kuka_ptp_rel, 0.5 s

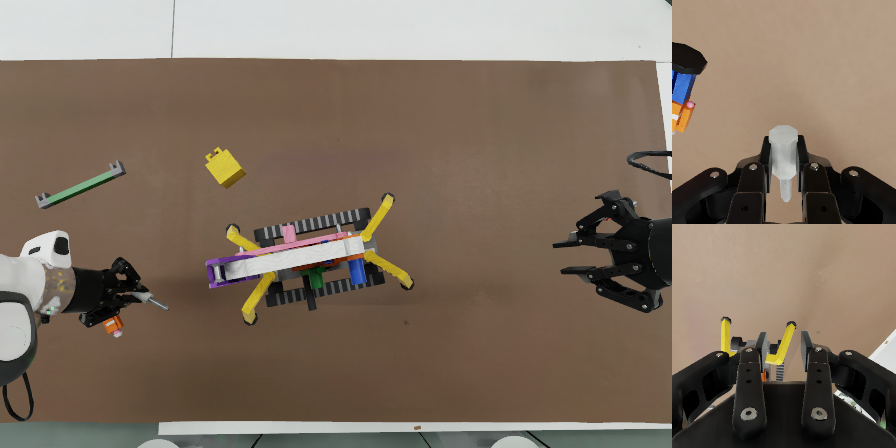R joints -3 -15 1 -123 21 105 69, 470 -330 262, -3 33 -94, -97 -24 -6, 35. L joints 8 -7 -8 -147 -19 131 -41, 403 399 37, -13 -23 -96, 86 -51 1, 20. Camera 462 0 748, 11 0 -99, 0 -100 0

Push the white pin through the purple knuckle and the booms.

L: PTP_REL {A1 0.23, A2 -0.48, A3 -0.14, A4 0.05, A5 0.00, A6 -0.46, A7 -0.01}
L: GRIP(0.1)
